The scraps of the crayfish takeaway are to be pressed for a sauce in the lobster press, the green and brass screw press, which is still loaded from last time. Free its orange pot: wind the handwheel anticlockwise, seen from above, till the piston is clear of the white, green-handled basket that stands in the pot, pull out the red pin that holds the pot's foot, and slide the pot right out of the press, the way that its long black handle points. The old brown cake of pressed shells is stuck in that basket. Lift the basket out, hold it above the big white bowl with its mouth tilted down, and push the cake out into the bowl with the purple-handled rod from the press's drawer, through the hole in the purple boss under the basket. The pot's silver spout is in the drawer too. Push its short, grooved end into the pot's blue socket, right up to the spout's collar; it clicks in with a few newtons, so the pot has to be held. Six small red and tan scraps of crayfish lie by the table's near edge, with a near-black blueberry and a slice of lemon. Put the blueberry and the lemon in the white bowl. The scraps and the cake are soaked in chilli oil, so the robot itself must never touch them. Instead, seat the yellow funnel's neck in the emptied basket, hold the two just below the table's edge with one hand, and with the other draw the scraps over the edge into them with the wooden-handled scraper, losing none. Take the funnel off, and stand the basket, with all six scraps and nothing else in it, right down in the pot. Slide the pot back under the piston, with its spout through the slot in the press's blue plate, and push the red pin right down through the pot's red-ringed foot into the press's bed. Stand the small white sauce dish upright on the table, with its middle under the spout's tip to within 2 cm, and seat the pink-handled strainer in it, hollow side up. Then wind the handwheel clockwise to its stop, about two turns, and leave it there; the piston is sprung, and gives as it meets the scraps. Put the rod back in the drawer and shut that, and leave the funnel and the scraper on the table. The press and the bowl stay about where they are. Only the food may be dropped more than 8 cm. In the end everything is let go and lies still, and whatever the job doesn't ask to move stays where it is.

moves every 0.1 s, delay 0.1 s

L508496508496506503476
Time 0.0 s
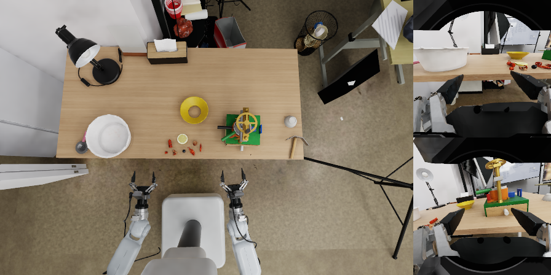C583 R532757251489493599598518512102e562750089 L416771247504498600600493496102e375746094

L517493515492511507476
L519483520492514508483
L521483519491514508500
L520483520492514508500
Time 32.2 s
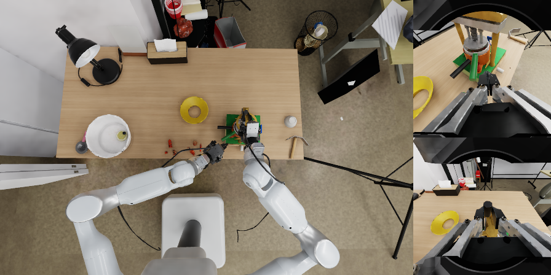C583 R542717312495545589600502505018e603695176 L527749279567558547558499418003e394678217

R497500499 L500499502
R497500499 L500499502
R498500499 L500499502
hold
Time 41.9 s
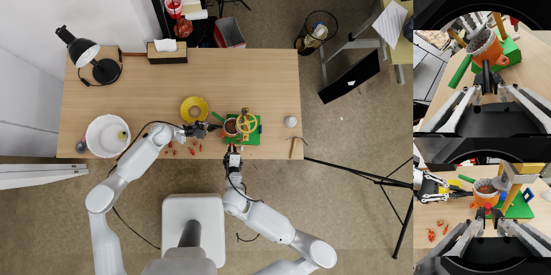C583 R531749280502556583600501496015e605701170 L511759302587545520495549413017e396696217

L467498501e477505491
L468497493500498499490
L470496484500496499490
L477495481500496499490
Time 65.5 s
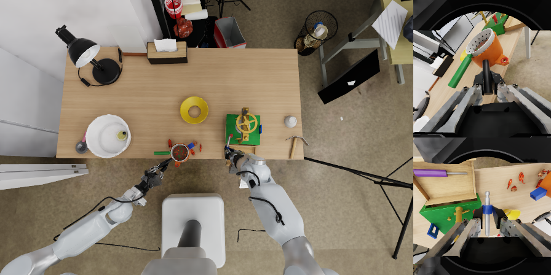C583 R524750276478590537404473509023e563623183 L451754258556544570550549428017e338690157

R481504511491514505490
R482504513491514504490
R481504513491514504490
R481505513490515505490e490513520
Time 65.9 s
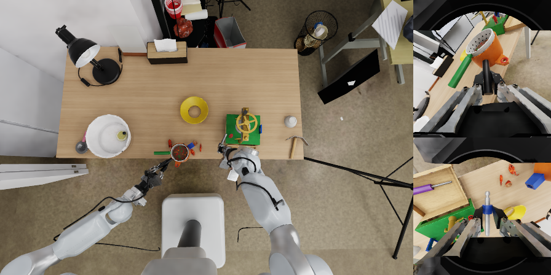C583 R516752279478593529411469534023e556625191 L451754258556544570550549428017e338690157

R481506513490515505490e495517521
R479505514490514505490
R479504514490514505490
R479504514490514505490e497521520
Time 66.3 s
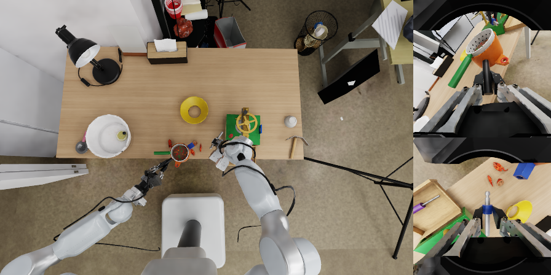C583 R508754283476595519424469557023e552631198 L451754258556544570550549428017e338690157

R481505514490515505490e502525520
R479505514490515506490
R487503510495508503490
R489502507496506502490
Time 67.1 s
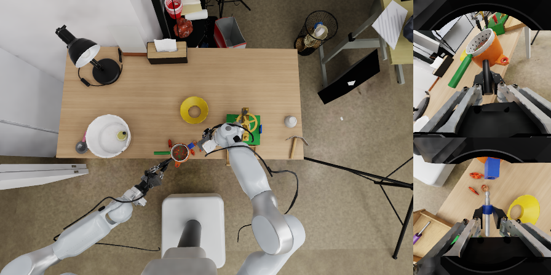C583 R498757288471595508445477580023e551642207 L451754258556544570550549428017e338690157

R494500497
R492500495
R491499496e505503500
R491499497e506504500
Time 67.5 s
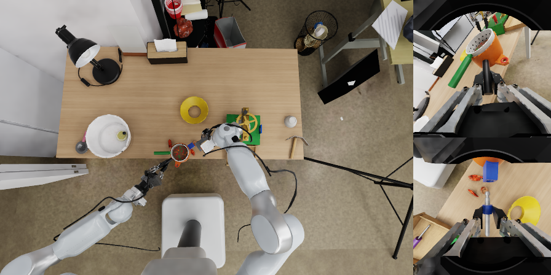C583 R496757287472596508445477580023e551643208 L451754258556544570550549428017e338690157

R493500496
R497502497
hold
hold
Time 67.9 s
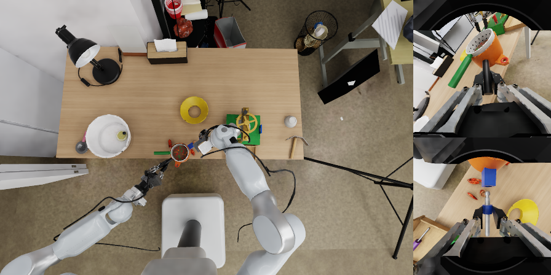C583 R494757286471596508445477580023e552643208 L451754258556544570550549428017e338690157

hold
R497502498499501502490
R495503497498502503490
R495503497498502503490
R495501497
R494500497
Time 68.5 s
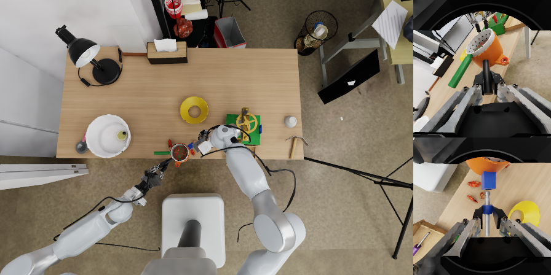C583 R492758285469595507447477582023e553644208 L451754258556544570550549428017e338690157

R494499497e504504501
R493499497e505504500
R493500495
R494501495
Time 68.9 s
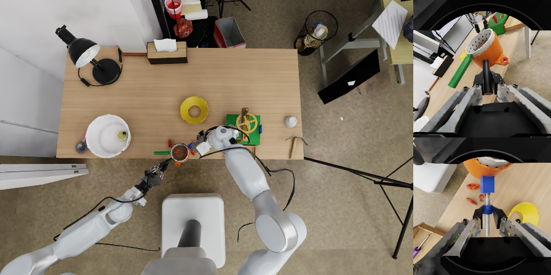C583 R490758284468595507447477582023e554645208 L451754258556544570550549428017e338690157

R495500496
R494499496
R494499496
R493499495
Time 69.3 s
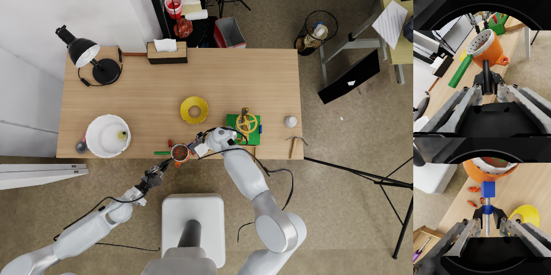C583 R489758283469595507448477582023e554645208 L451754258556544570550549428017e338690157

R492499495
R493499495e503503501
R492499495e504504501
R490499493
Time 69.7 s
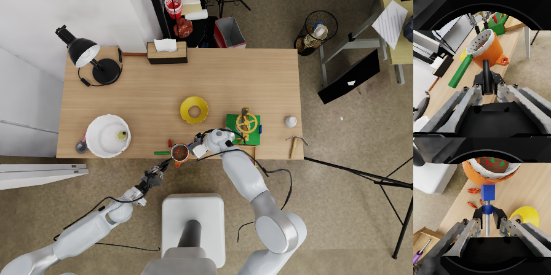C583 R488758282469595508448477582023e554645208 L451754258556544570550549428017e338690157

R489499493
R490499493
R491499494
R491499494
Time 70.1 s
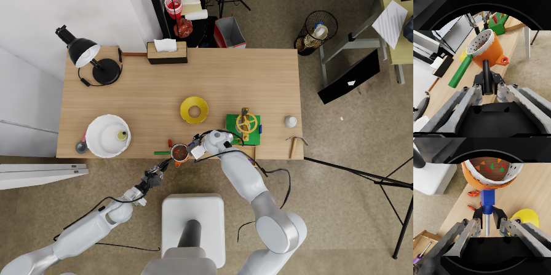C583 R486758281469595507448477582023e554645208 L451754258556544570550549428017e338690157

R489499492
R487499490
R486499490e502503501
R487499490498498502490e502504502
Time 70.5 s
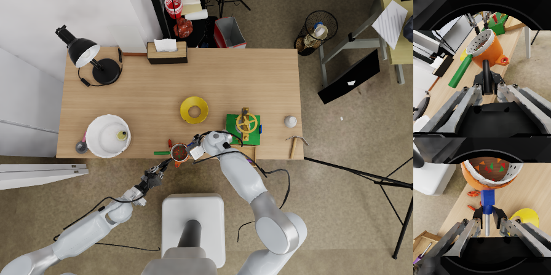C583 R485758281471595509449476582023e554645208 L451754258556545570550549428017e338690157

R487499490498498503490
R500500500500500500490
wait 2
R498500499
R498500499
R500499500499499501490
R503498502499497502490
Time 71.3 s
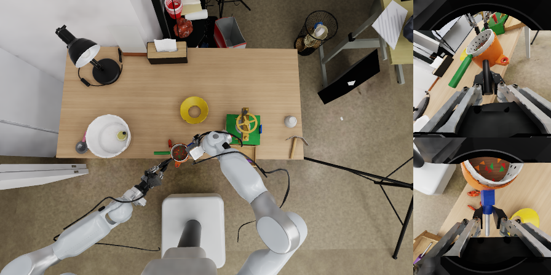C583 R485758281470595508448477582023e555646208 L451754258556545570550549428017e338690157

R505498503499497502490
R504500503
R503500503 L499502500
R502500502 L499502500
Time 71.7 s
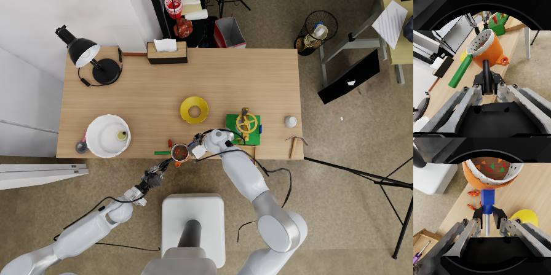C583 R486758281468595506446476581023e556646208 L452754258557544570550549428017e338690157

R502500502
R502500502
R502500501
R502500501
R502500501
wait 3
R501500501500500500514
R501500501500500500511
R501500501500500500509
R498501498 L501496500
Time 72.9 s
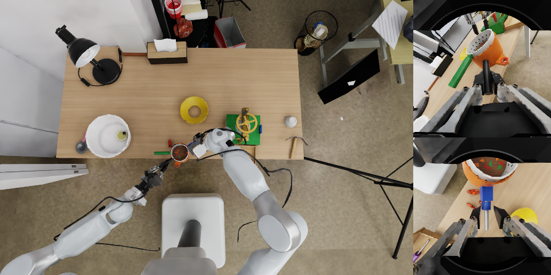C583 R487757282468595507447476581032e556647208 L451755258556545569550549428017e338690157

R498501497 L501496500
R498501497 L502496500
R498501498 L502496500
R503491501 L501498501500499499490
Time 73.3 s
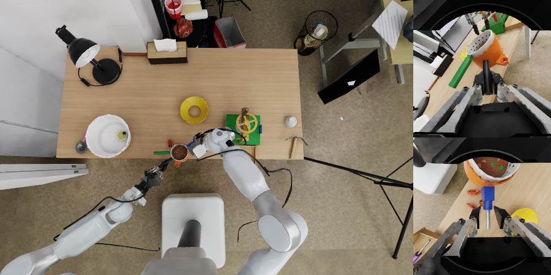C583 R487758282468595506447476581032e556646208 L451754258556545570550549428017e338690157

R507482503 L500499503500497500490
R517482503500504500494 L496500512500491500490
R523488499500507501494 L494501520500485500490
R530499492499509501500 L492501525500482500490
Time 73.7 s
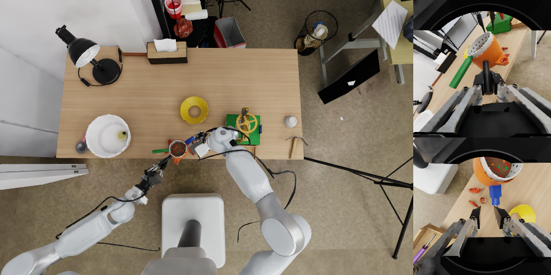C583 R492753281468595507450477584028e560645205 L448754263546544577559549436017e339692161

R533504489498510501500 L494501525500482500490
R521503492499506501500e522504489 L497501515500490500490
R521502492499506501500e523505488 L495501517500489500490
R525503489499508502500 L489502525500483500490
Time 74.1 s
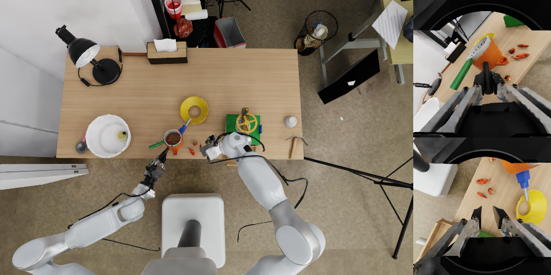C583 R503754278468594508460479589027e569645200 L446754271530545584572548449017e344696171

R520503492499506501500 L495500518500489501490
R521502492499506501500 L495501518500489501490
R526503490499508501500 L489502525500483500490
R522503494500506501500 L494501519500489500490e517502525
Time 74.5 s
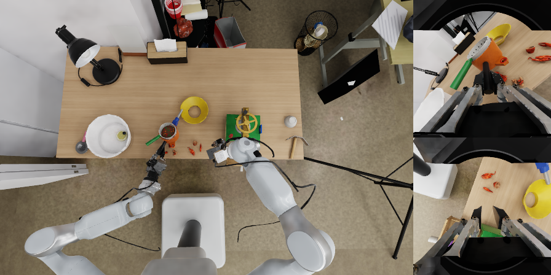C583 R513756274467594510470480593027e576646195 L443754280511545589581548466017e350701181

R521503492499506501500 L494501519500489501490e519500526
R527503490499508501500 L488500526501483501490
R522502493499506500500 L493500520501488501490
R520502493499506500500e518508486 L494504522500488501490
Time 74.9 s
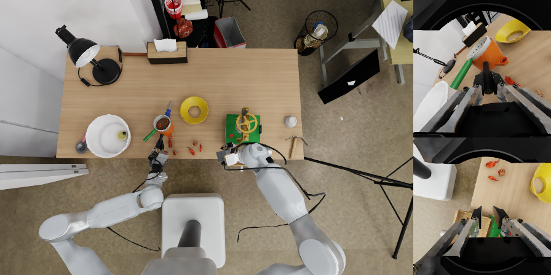C583 R522758270468594511478482596027e584647188 L441754287496544590585548480017e359703192

R525503492499508501500e523511481 L490508529500484501490e531504529
R521503493500506502500 L493505525500488500490e524497524
R517503493500505501500 L491505526500490501490
R520501493499506501500 L490509531500487501490
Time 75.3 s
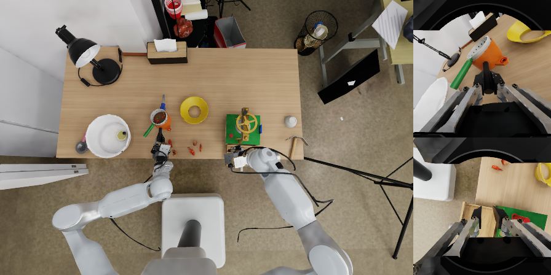C583 R530759267467594512487482598027e590650183 L438757296481545587588548494017e370705201

R523503492499507501500 L491511534501486501490
R522503493499507500500 L491513534500487501490
R521502493499506500500 L489515534500487501490e535503520
R522502493500506501500 L489515535500486501490e538502519
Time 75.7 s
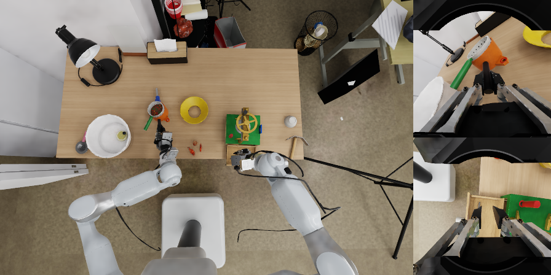C583 R539761264468594513496485599027e595652177 L436762309466545582588547510017e382708208

R516501495500504501500e512509486 L490509526500490502490
R518502494499505501500 L491513520500493502490
R519502494499506501500 L492519516500493501490
R521503494500507500500 L494522514500494501490
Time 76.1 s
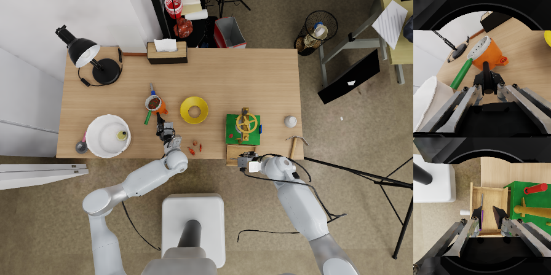C583 R546762261468594515504486599027e599655172 L434767318456544578585548521017e392710213

R513501496500504500500 L495515508500496501490
R510500497500503501500 L495513502
R511501497500503500500 L496513499
R512501497500503500500 L497514498
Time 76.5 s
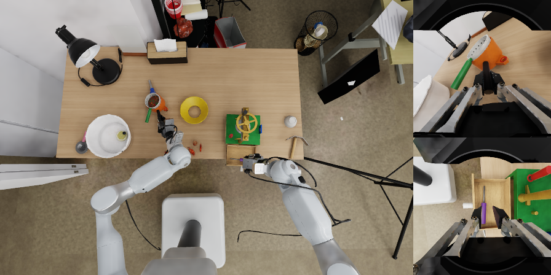C583 R551763259468594516509487599027e601657168 L434769321453543577584548525017e397711214

R509500497500503500500 L497515497e501498501
R508500498 L498515496e500498501
R507500498500502500500 L498515497497501501490
R507500498500502501500e505507493 L498515497497501500490
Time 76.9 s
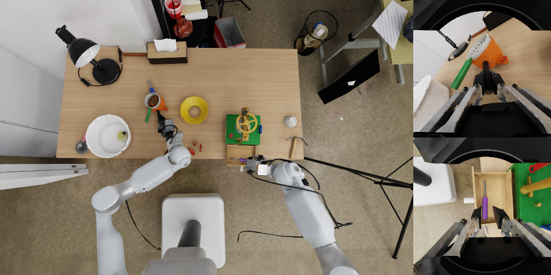C583 R554764258469594516512487598027e603658165 L433770321453542578584548525017e397711214

R508501498500502501500e505508493 L498516496497501500490
R505500500 L499515496497500500490
R503499501 L499514496497500500490
L499514496497500500490
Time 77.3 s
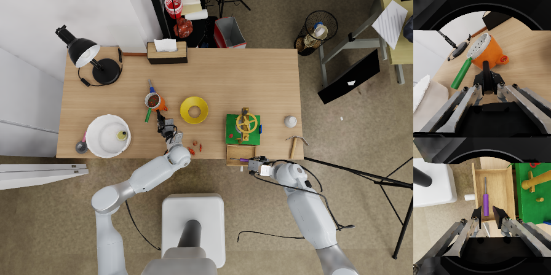C583 R556764257468593516514488598027e604659163 L433770322453542578584548525017e397711214

L499514495497500500490
L499513495
L499513495
L499513496
L500513496
L499513496
L499513495
L499513495
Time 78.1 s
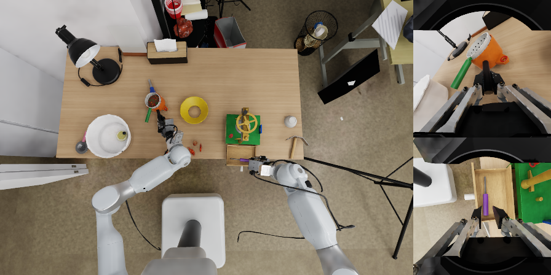C583 R557764257468593517514487598027e604660163 L433770322453542577584548525017e397711214

L499513495497501500518
L499513495497501500518
L499510496498500501515
L500501500500500501505
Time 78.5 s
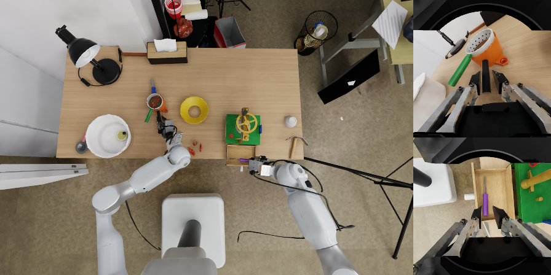C583 R557764257468593517514487598027e604660163 L433774320453544577584548523032e397712214

hold
hold
hold
L506491490
L513482479
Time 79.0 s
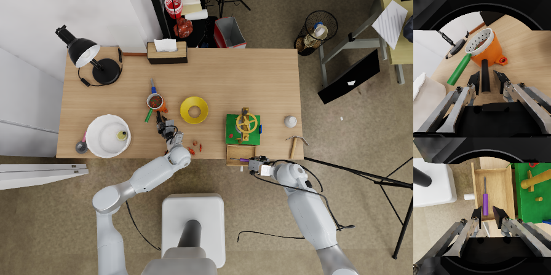C583 R557764257468593517514487598027e604660163 L433773319452544576584549524033e396711214

L518478476500502498500
L516478479500504497500
L503479487500507494500
L496481493500510490500
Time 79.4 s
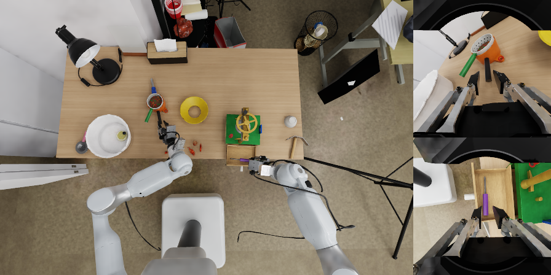C583 R557764257468593517514487598027e604660163 L438766311458546578587546519033e389708211

L487480498500512489500
L487480500501513488500
L484480501501513488500
L484481501501513487500
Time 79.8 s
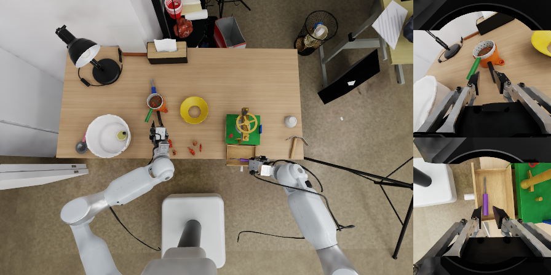C583 R557764257468593517514487598027e604660163 L432759311481551584595530503033e370702202

L483482501501513488500
L483484501500513488500
L484493501500512488500
L485499502501510489500
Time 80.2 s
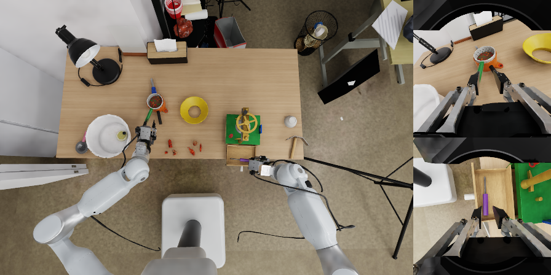C583 R557764257468593517514487598027e604660163 L426754312507552585598513484033e355697189

L488504501500507493500
L490506501500505496500
L494506501500504496500
L493508501500503496500
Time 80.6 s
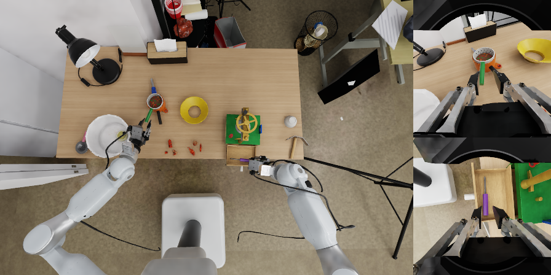C583 R557764257468593517514487598027e604660163 L423756312520551584597504474033e350696182

L494507501500503496500
L494507501500504496500
L493506501500504497500
L494505501
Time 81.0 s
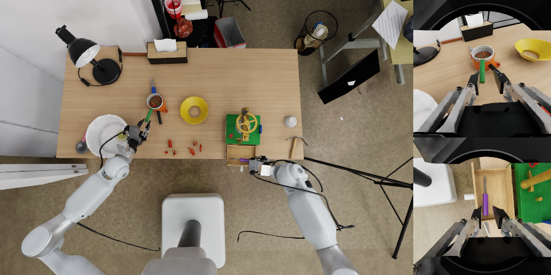C583 R557764257468593517514487598027e604660163 L421759312528550582595499469033e349696180

L497502501
hold
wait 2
R497512502 L500506508501503499500
R494524503500498500500 L500512514501505499500
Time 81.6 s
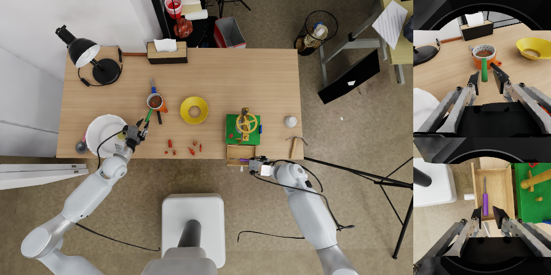C583 R556765258468593518514486598027e604660164 L421759313530549582594498466033e349697181

R492529502 L499517519
R492527502 L503515522
R493520502 L506511518
R494515501 L503509515
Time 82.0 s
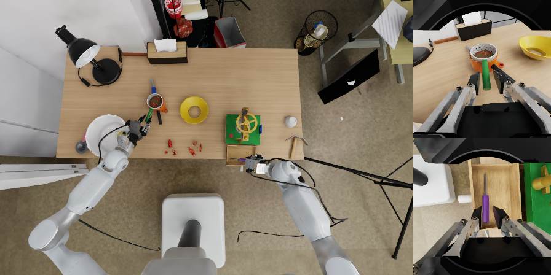C583 R554775259468593517513487598027e602661169 L423765321532549581593498464033e353699185

R497509500499499500473 L501505508500500500467
R498504499499499500473 L501502503500500500467
R499501500500500500483 L499500500500500500478
R499501499500500500485e502504499 L500500500500500500485
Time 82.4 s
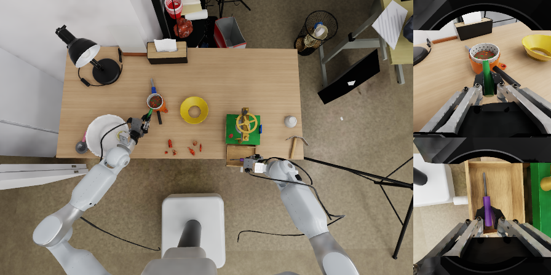C583 R553776259468593516512487598016e601661171 L423766323532549581593498464016e354700188

R499501499500500500485 L500500500500500500485
R498502499499500500485 L500500500500500500485
R499489499 L500487500
R500476499 L500475500
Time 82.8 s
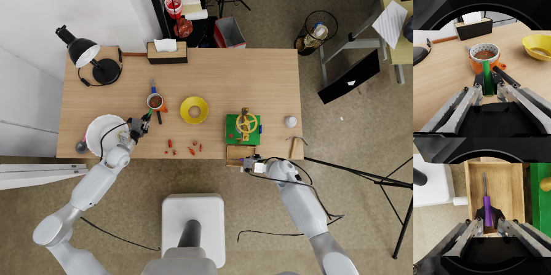C583 R553776259469594515512488599016e602661170 L423766322532550581593499464016e354699187

R500467502 L501465501
R500466502 L503461502
R499467502 L503462502e496495496
R499466503e505501487 L502462502e496496496
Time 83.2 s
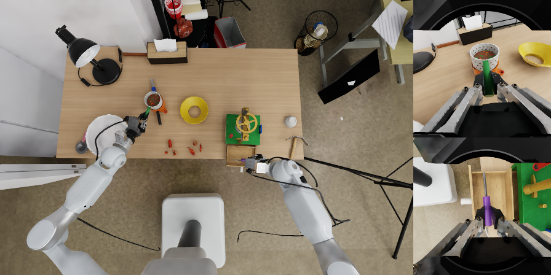C583 R553763259469594515512489599016e603659167 L422754322531551580593499464016e352696186

R499479502e505504491 L502474502
R499491503 L502487501
L502496500
L502497500
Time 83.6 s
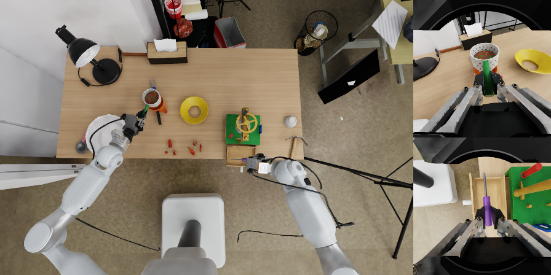C583 R553758259468594515512488599016e603659165 L423748323532550581593499464016e352695185

L501497500
L501497500
hold
hold
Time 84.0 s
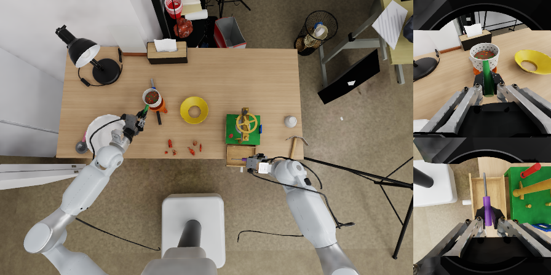C583 R553758259468594516512488598016e603659165 L423748323532549581593498464016e351695185

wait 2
R487496506504497500490 L496499496500498495490
R474492513508494500490 L493498491501496490490
R466491515509492501490 L490499489501496488490
R466491515509493501490 L492501487501496488490
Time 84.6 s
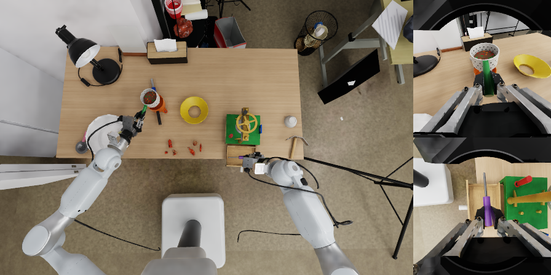C583 R545755264467592522506479598016e602658167 L420746320534545583594488468016e349697181

R467492515509493500490 L492499488501496488490
R466491514509492500490 L492499488501496488490
R466491514509492500490e496502512 L492499488501496488490
R466491515509493500490e496504513 L493499487501496488490
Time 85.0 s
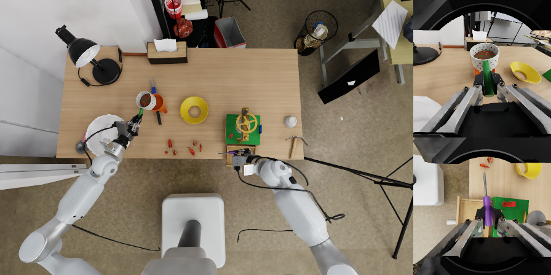C583 R533751270464588530496466594016e600657171 L417745316535537586592472474016e345698174

R465491515509493501490 L493499487501496488490
R466491514509493500490 L493499488501497488490
R467492514508493500490 L492499488501497488490
R466491514508492500490 L492499488502496488490
